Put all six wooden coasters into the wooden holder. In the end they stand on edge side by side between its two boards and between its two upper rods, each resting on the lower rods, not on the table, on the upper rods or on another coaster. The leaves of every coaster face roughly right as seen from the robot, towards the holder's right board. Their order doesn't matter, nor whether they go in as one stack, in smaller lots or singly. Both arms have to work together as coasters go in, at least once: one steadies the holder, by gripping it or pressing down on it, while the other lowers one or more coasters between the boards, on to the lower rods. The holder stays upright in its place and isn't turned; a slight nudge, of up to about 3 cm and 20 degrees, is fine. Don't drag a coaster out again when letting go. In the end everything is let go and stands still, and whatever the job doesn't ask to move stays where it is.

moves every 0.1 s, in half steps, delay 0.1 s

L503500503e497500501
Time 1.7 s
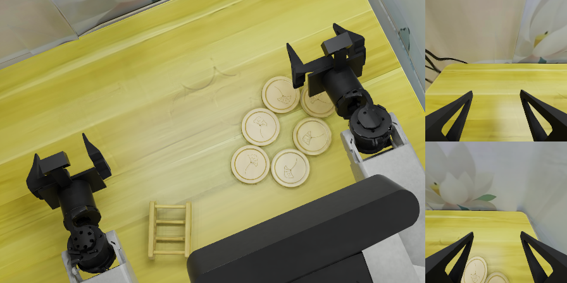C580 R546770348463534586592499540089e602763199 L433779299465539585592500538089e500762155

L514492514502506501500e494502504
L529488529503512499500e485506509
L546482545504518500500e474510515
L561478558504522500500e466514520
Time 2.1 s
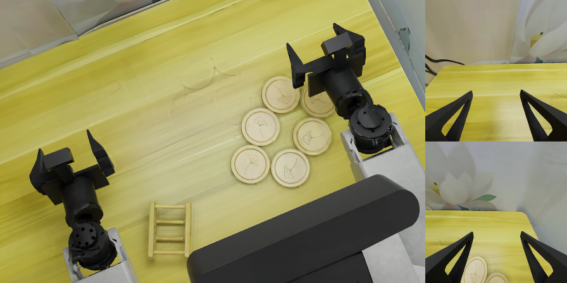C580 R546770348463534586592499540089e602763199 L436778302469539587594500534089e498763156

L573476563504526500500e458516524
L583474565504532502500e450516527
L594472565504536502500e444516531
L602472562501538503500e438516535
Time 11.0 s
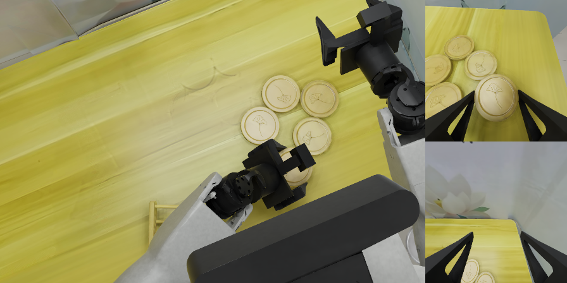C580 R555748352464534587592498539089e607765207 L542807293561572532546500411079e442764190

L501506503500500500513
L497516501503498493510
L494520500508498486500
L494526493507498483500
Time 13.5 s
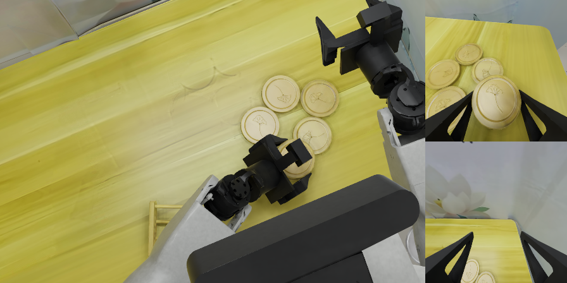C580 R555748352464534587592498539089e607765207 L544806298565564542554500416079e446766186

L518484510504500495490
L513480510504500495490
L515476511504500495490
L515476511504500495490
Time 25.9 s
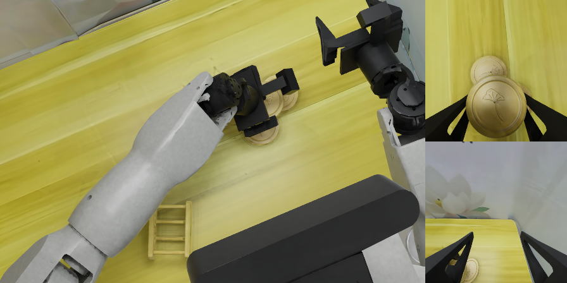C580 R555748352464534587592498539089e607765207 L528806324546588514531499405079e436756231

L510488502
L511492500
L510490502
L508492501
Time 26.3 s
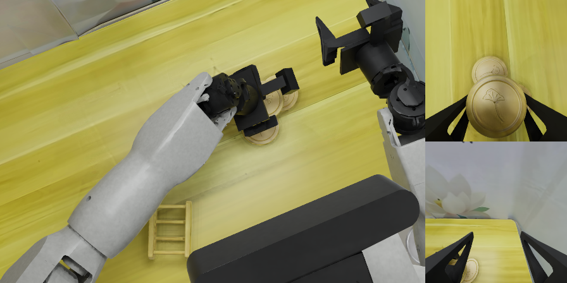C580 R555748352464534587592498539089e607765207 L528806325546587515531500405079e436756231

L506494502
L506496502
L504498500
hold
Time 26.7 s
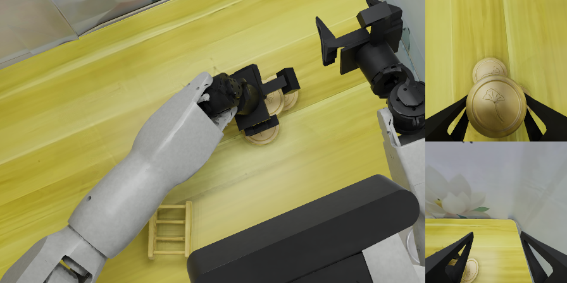C580 R555748352464534587592498539089e607765207 L529805325547587516531500405079e437756231

hold
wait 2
L521506517
L540510534
L548512535
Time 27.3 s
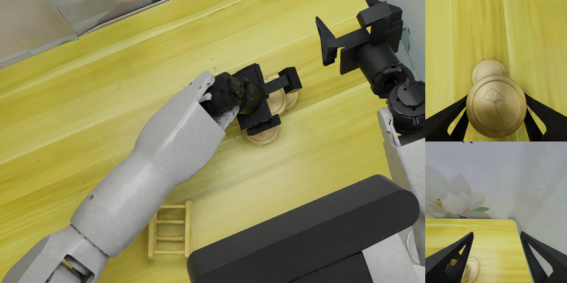C580 R555748352464534587592498539089e607765207 L531806326547587515531500405079e438757232

L540508529
L521508517
L506512511
L498508506
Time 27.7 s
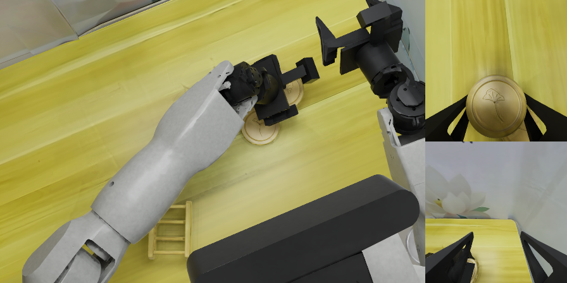C580 R555748352464534587592498539089e607765207 L538807330548586515530500405079e445758237

L494506504
L497502503
hold
hold
hold
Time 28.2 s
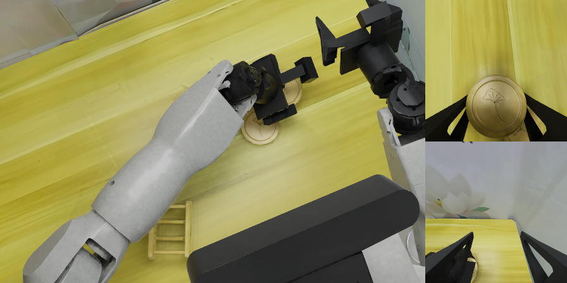C580 R555748352464534587592498539089e607765207 L538808331548587515531500405079e445758237

hold
hold
hold
L498504499500500500514
L496506500500500500512
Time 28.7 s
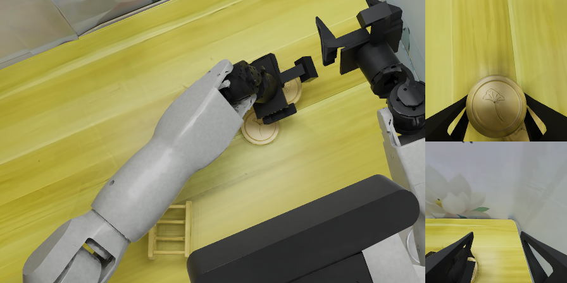C580 R555748352464534587592498539089e607765207 L537808331547587515531500405080e445758237

L496514500500500500510
L492522499
L494524498
L497520497
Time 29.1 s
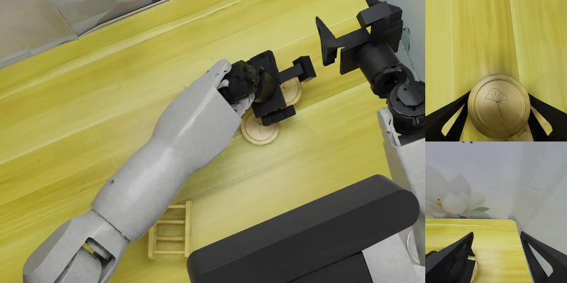C580 R555748352464534587592498539089e607765207 L537809332548587516531501405089e445758237

L500514496
L500508496
L500504496
L500504496
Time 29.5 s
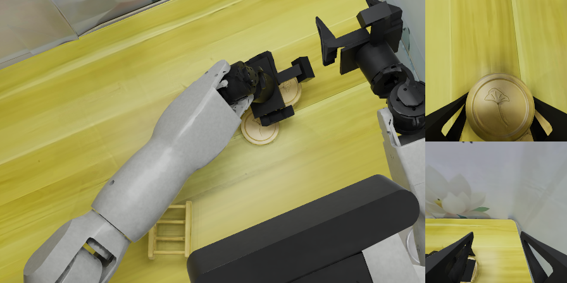C580 R555748352464534587592498539089e607765207 L536811332548586516531501405089e445758237

L500504496
L499504497
L499504497
L499504497
L499504497
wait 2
L501502498500500500481
L501502498500500500481
L503482497497500501490
L506464496497500501492
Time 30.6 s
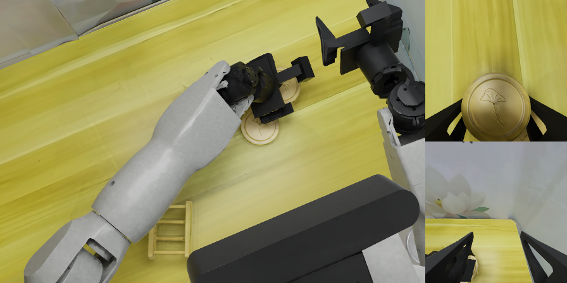C580 R555748352464534587592498539089e607765207 L536811332547587517531501405079e445758236

L489456489498498499492
L475450487503494499492
L444466474504488500490
L424486460504484502490
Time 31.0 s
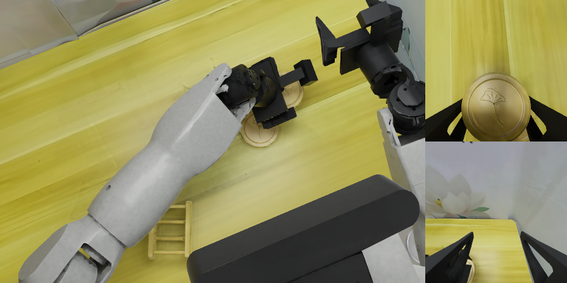C580 R555748352464534587592498539089e607765207 L535804328547587516533500405079e442758234

L421500441500484500490
L424502438498484499490e461508401
L442496452500486500490e475506420
L453494467502488501490
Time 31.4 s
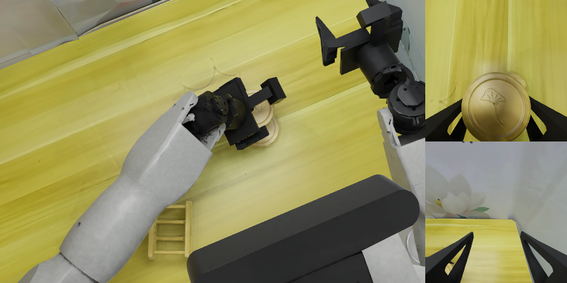C580 R555748352464534587592498539089e607765207 L520805318545587521543500410079e434759219

L477494482
L489492495
L490490509
L495486511
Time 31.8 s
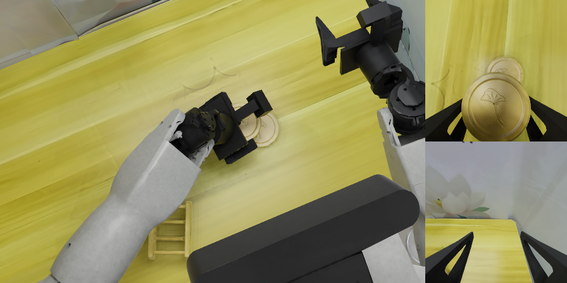C580 R555748352464534587592498539089e607765207 L516807313543588521547499412079e432759211

L500486511
L500486511
L500486511
L498486510
L499488508
L500492506
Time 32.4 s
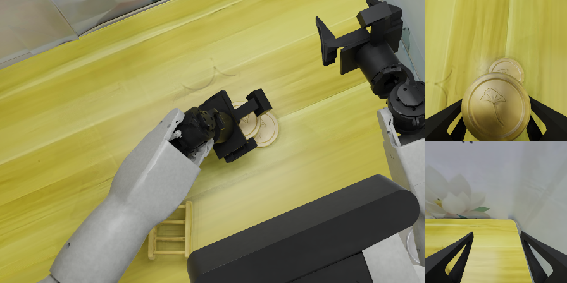C580 R555748352464534587592498539089e607765207 L516806314544587522547499412079e432759211

L500496504
L499498502
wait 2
L527504498500494500490
L552510494500488500490
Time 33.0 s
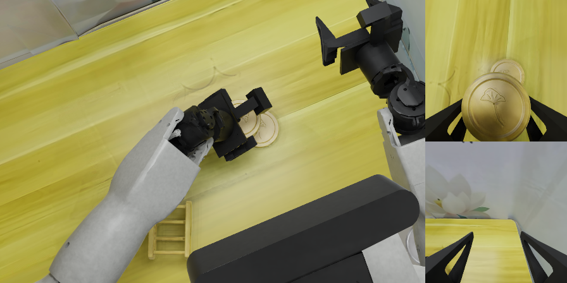C580 R555748352464534587592498539089e607765207 L516805315543587524547501412079e434760211

L564514487499488497490
L571518475496492494490
L554520475493496495490e597538454
L535518484495496496490
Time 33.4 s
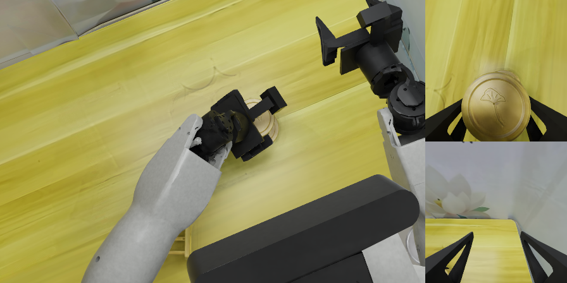C580 R555748352464534587592498539089e607765207 L523806314541587528553502415079e447766206

L516510494
L499504502
L496504500
L499504497
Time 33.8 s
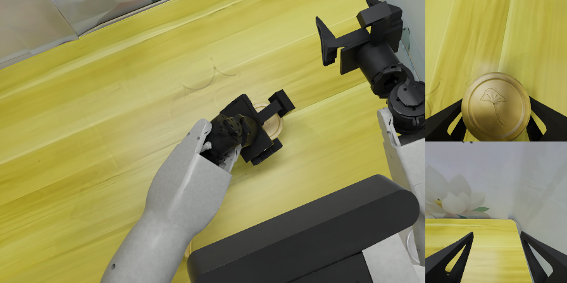C580 R555748352464534587592498539089e607765207 L527807313542586527554500416079e454769203

L499504497
L502504496
L501504498
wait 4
L500502500500500500514
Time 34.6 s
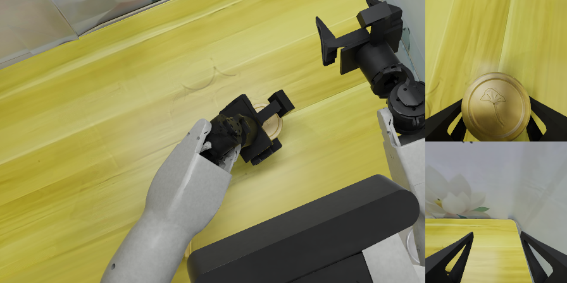C580 R555748352464534587592498539089e607765207 L527808313542587527554500416079e454769203

L500506500500500500512
L498514499500500500510
L494520498e522506483
L498522495e530508480
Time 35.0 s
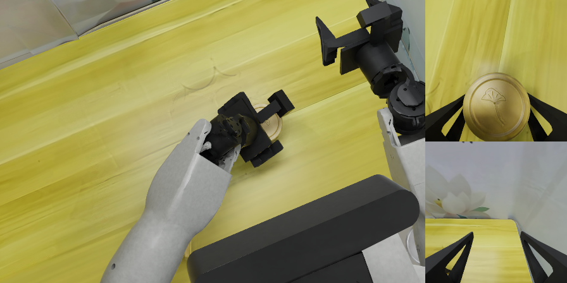C580 R555748352464534587592498539089e607765207 L526809314542587527554500416089e454769203

L505520493
L511512494
L505506498
L503506497
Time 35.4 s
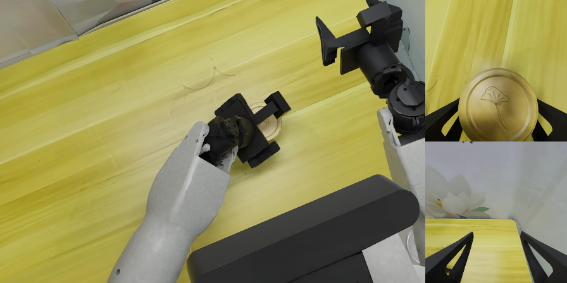C580 R555748352464534587592498539089e607765207 L525811314541587528555501416089e457770200

L503506497
L503506497
L502506496
L502504496
L502504496
R486504498494496508500 L502504496500500500481
R472508495489492515500 L503504499500500500481
R450514490482484527500 L504490495498500499489
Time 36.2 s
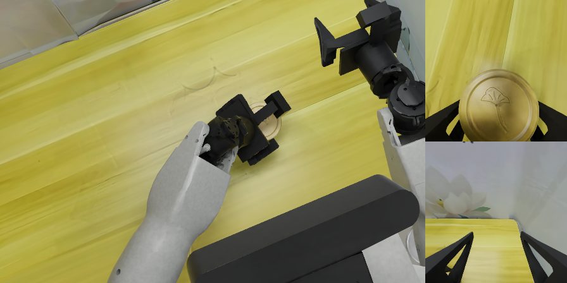C580 R554749352461535585591502541089e606765207 L525811314541586529555502416080e458770200

R436518487477480534500 L504476495497500501492e516504498
R429522483473478534500 L493452495498500499492e510502496
R432520487472480532500e482512527 L486432496501498498492
R428518485472478530500e491510533 L464428502503494497490
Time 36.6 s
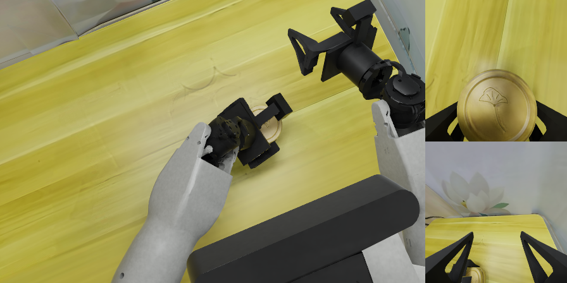C580 R541753348442538572581529551089e600767210 L526808311542587524554498416079e460770199

R429520483472478525500 L447438508506490500490
R426522480470476524500 L426446500504486500490
R422520479470476524500e492510536 L428446485502488496490
R421518476471476523500e538504550 L426440485502488494490e512500460
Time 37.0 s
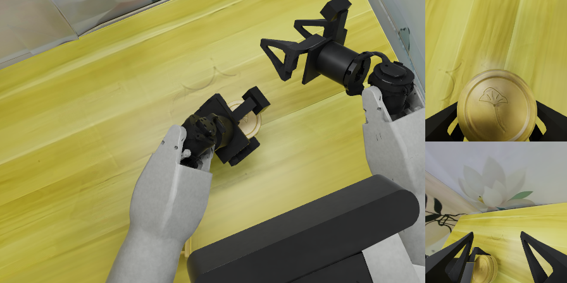C580 R525757343422537551562558553089e598769217 L513797310542587527560496420079e461771193

R428522476473476519500 L412444492503484497490e511500463
R434526477473476513500 L406452496505482498490
R429528477473476513500e559498577 L417456491506484496490
R420522469473472513500e554496583 L418460490508486497490e513498469
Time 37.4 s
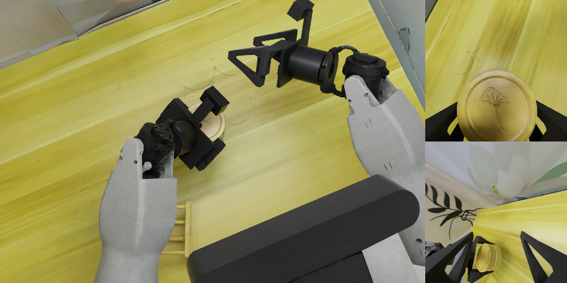C580 R508762336410534528544576548089e605770227 L496789308541585533569495428079e463770186

R429526477475474509500 L406466491507484499490e526500470
R429526479476474510500 L407476494507482499490
R424522475476474510500e516494587 L422476494509484495490
R419524466477472508500e517492594 L413478496510484496490e533502483
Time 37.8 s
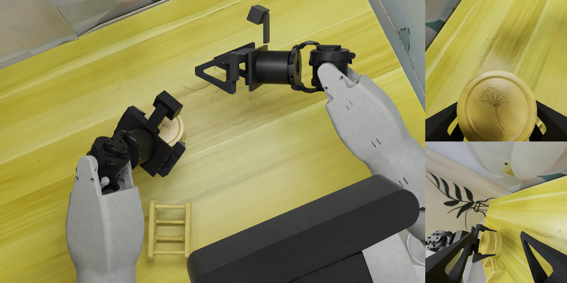C580 R492767328404529504528588539089e609769242 L477786305538584539577495436079e465770181

R428524476479474504500 L401484498512482498490e541504489
R427524483481474505500 L409492499512482498490
R416520472480472507500e486486602 L418498499512482496490
R412522461481470505500e483482608 L407504500514480497490e538504503
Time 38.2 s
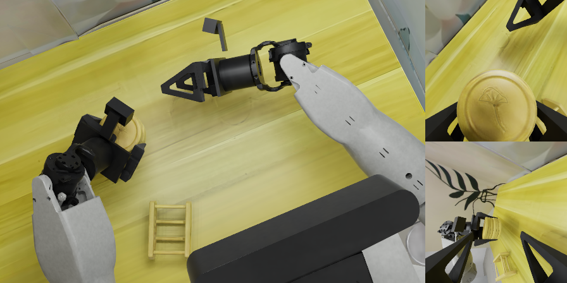C580 R479772322405525484519593530089e609768256 L460785304534581548583497445079e470770179

R418522473483472504500 L398508501514480497490e537506511
R417524476485472505500 L423506503512484496490
R410520471484470506500e447470617 L443502507510488498490
R409514464490480504500e444476587 L468494508509494499490
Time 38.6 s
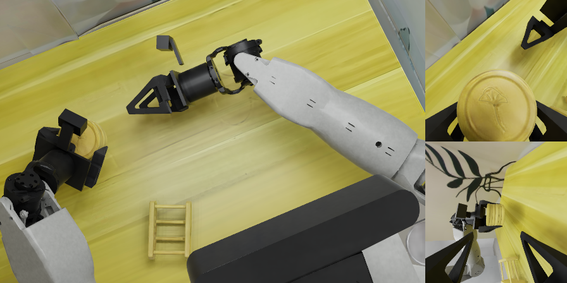C580 R464778313409519463512597521089e603765273 L442789303530577557589499455079e475771179

R406512470497490501500e441486560 L483490510506498500490
R419508481 L490484509
R432496481 L492482510e513504516
R459498485e480488528 L492482510e516504518
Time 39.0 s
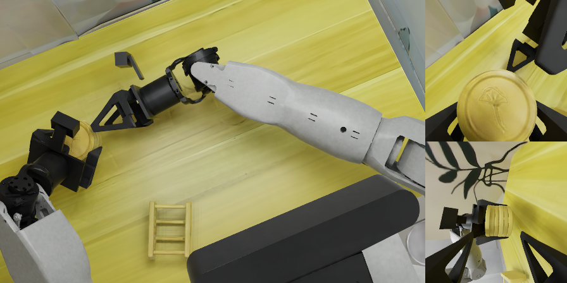C580 R448781307412516456509598518089e594763283 L440791303530576558590498456079e477771179

R476504490e498480540 L495482511506498502490
R495502507 L498482510
R500496526 L494484508
R500496515 L495486507
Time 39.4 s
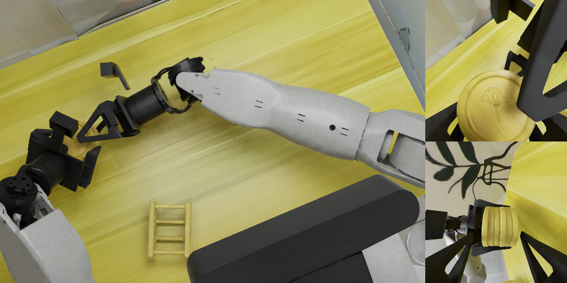C580 R443782303412517455509598519089e591761287 L439790303529575559590499457079e479771181

L496490505
L498494504
hold
hold
